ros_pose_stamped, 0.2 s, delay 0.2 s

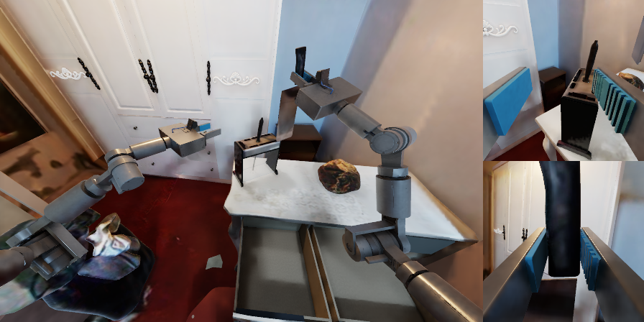R 597 -178 496, 85 45 27, 43 -90 13, 26. L 583 111 319, 71 -70 -9, -70 -71 0, 55. Base. Camera 58 1 593, 77 0 -63, 0 -100 0
right_pose: {position: {x: 0.5967, y: -0.1778, z: 0.4960}, orientation: {x: -0.576, y: -0.183, z: -0.785, w: 0.138}}
right_gripper: {position: 0.0261}
left_pose: {position: {x: 0.5832, y: 0.1109, z: 0.3187}, orientation: {x: 0.684, y: -0.281, z: 0.623, w: 0.255}}
left_gripper: {position: 0.0552}
base: {forward: 0.0000, left: 0.0000, turn_left: 0.000}

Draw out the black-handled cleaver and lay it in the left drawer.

right_pose: {position: {x: 0.5329, y: -0.1084, z: 0.3167}, orientation: {x: -0.690, y: -0.270, z: -0.653, w: 0.156}}
right_gripper: {position: 0.0000}
left_pose: {position: {x: 0.5833, y: 0.1109, z: 0.3189}, orientation: {x: 0.684, y: -0.281, z: 0.623, w: 0.255}}
left_gripper: {position: 0.0554}
